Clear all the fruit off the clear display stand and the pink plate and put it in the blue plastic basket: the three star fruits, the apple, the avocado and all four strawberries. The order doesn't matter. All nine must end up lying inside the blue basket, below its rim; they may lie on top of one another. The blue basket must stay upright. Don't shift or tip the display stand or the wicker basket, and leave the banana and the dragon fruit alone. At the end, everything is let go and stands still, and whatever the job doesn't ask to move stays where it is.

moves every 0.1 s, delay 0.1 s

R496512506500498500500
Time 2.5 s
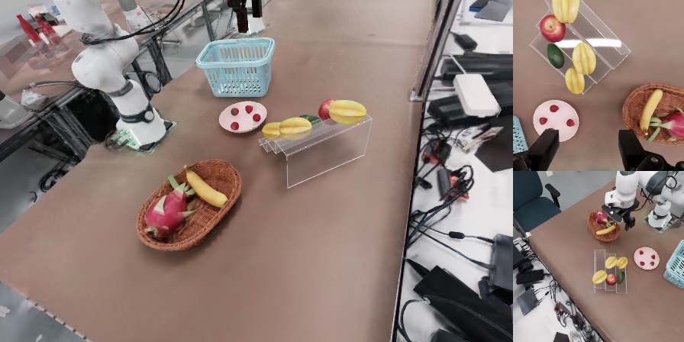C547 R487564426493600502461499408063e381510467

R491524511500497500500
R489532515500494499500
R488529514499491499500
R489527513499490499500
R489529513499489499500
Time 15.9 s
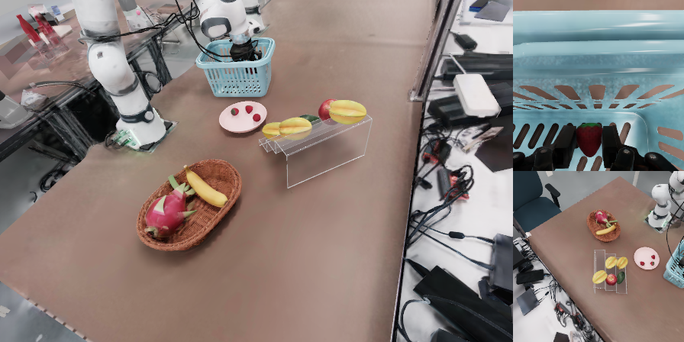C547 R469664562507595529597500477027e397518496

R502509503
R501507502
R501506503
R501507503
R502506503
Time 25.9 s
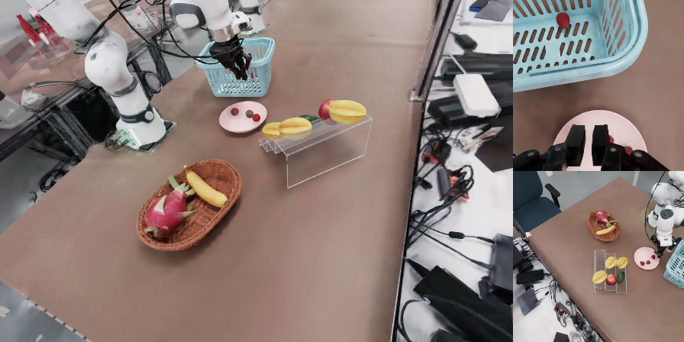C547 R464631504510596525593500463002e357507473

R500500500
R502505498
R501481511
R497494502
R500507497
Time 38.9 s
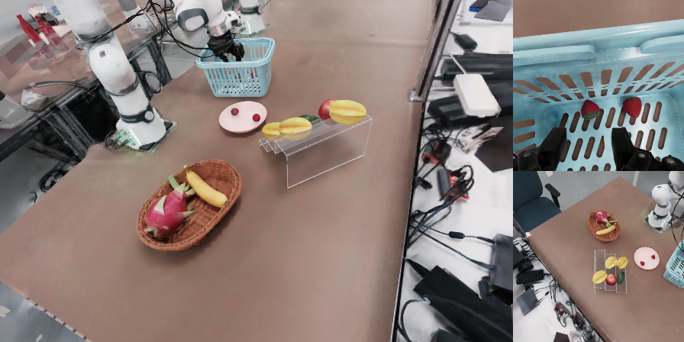C547 R451647558511596526592500461048e372509487

R501454467496517502500
R503456465496517502500
R505465465496517503500
R506471466496516503500
R507479467497514502500
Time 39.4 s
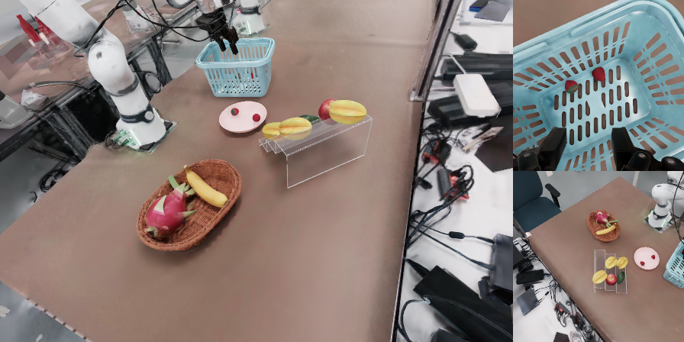C547 R453626541513598516575501434048e351507477

R508483468497513502500
R505491479498508502500
R507494479498508502500
R508495474499511502500
R512496465498513502500
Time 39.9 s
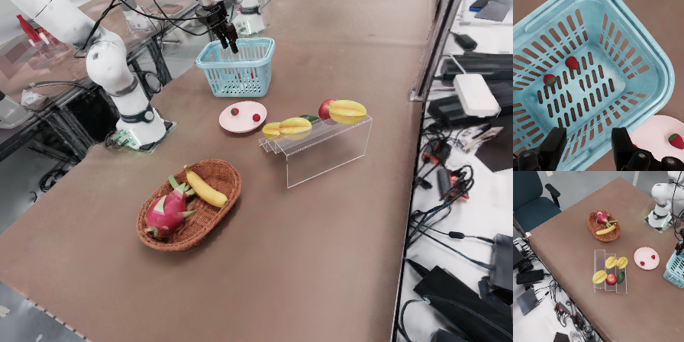C547 R457621527513599511560501420048e346508476

R511497466498513502500
R511503469498512502500
R513506469498512503500
R514509469498512503500
R514509470498512503500
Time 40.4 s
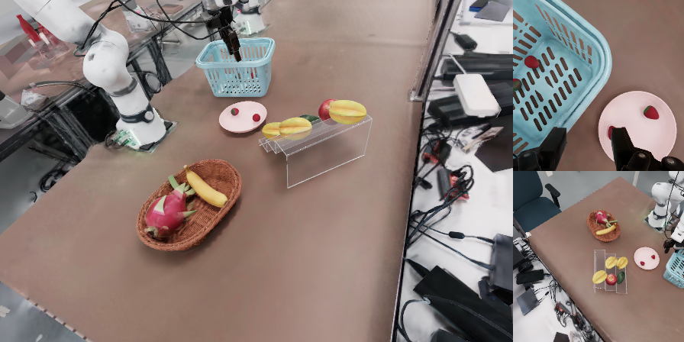C547 R463622510510599505539501408048e348508478

R513511470499512502500
R513512470499512502500
R513515472499512502500
R513517473499511503500
R512520475500510502500
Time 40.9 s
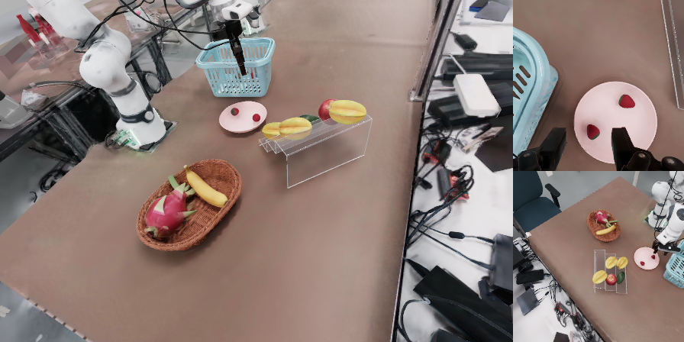C547 R469629495506600502518500402048e358507478

R512522475500511502500
R510525479499510502500
R510527481499509502500
R509530485500509502500
R507531485500509502500
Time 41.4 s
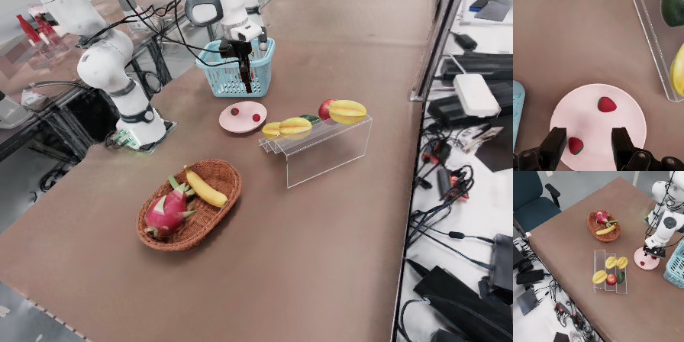C547 R473642484503600501499501400048e371508477

R505529491500508502500
R505525495500506501500
R503521497500504500500
R502511497
R501509498499501500500
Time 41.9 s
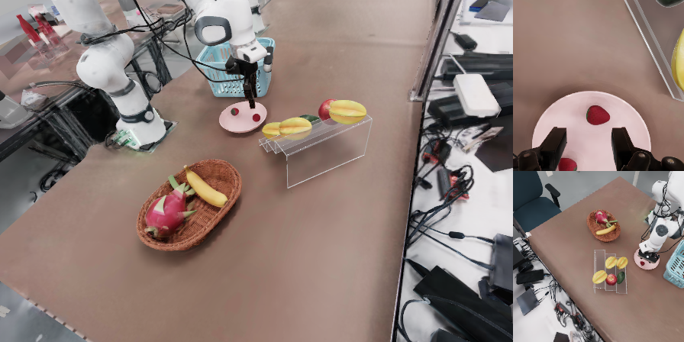C547 R475654481501600501489501401048e383510476

R501509499
R501512500500501500500
R502511500
R501508499500501500500
R500508499
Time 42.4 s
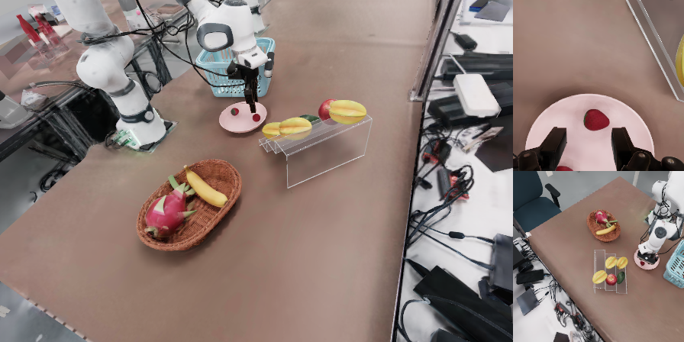C547 R475658481500600500488500401048e386511475

R501508500500501500500
R501508500
R501505499
R501502499
hold
